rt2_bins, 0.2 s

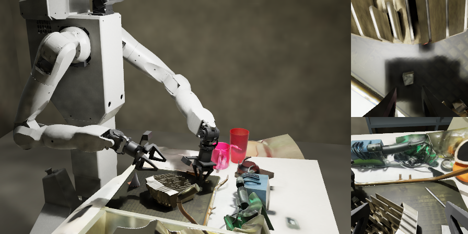R 447 -247 199, 93 0 -36, 0 -100 1, 89. L 568 -68 60, -13 -15 -98, -73 69 -1, 30. Camera 997 -1600 931, -31 88 -34, 94 34 0

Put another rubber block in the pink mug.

0 128 128 128 128 128 128 3 128 128 124 128 128 128 160
